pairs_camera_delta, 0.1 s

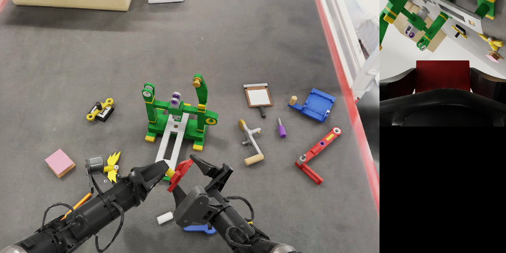R -10 105 700, -56 -57 61, -56 80 22, 76. L -62 92 645, 74 -47 48, -25 47 85, 36. Camera 795, 0 -56 -83

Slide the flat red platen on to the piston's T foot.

R: rotation rx=+0.0 ry=+0.0 rz=+0.1 grip=-41 | L: position x=+6 y=-2 z=+4 rotation rx=+0.1 ry=+0.2 rz=+0.0 grip=-1
